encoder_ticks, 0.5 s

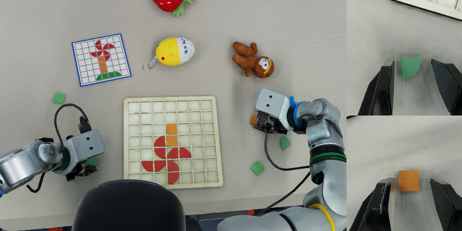R joints -37 -71 34 29 22 3 67, 281 -299 22, 31 40 -86, 89 -44 11, 42. L joints -40 81 -50 -37 -49 48 -19, 221 95 22, 16 -45 -88, -96 -26 -4, 41. Camera 1 1 850, 34 -11 -93, -11 -99 7
1622,1242,2441,2380,2295,2087,2815,42,1590,2973,1478,1631,1490,2597,1833,41

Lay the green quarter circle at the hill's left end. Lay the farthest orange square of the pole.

1630,1260,2446,2405,2285,2058,2807,36,1602,2956,1460,1658,1521,2575,1831,35
